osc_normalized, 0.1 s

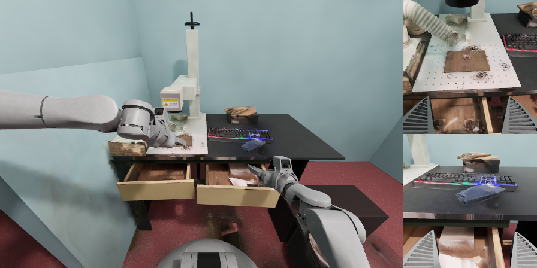R 424 -270 8, 91 0 -41, 0 -100 0, 119. L 438 168 134, 72 -4 -69, -5 -100 0, 119. Base. Camera -120 26 510, 87 0 -50, 0 -100 0

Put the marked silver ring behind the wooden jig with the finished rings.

[0.000, 0.000, 0.000, 0.000, 0.000, 0.000, -0.98, 0.000, 0.000, 0.000, 0.000, 0.000, 0.000, -0.98, 0.016, -0.010, 0.000]
